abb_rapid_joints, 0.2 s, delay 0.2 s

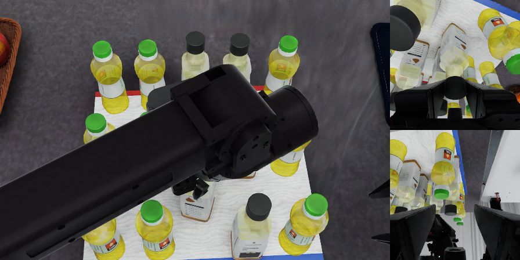R joints -7 68 74 -92 -41 -88, 185 -213 249, 9 65 -76, -99 12 -1, 50. L joints -57 119 121 -88 -26 -81, 277 0 197, 38 18 -91, -39 92 2, 29. Camera -2 2 760, 51 0 -86, 1 -100 0
T_ROB_R: MoveAbsJ [-6.7,67.6,73.7,-92.1,-40.8,-87.9], vmax, fine, tool0;
T_ROB_R: g_MoveTo 50.2;
T_ROB_L: MoveAbsJ [-57.0,119.3,121.2,-88.1,-25.6,-80.7], vmax, fine, tool0;
T_ROB_L: g_MoveTo 29.3;

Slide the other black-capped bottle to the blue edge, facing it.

T_ROB_R: g_MoveTo 50.1;
T_ROB_L: MoveAbsJ [-60.0,109.1,107.3,-76.8,-24.0,-63.9], vmax, fine, tool0;
T_ROB_L: g_MoveTo 15.9;
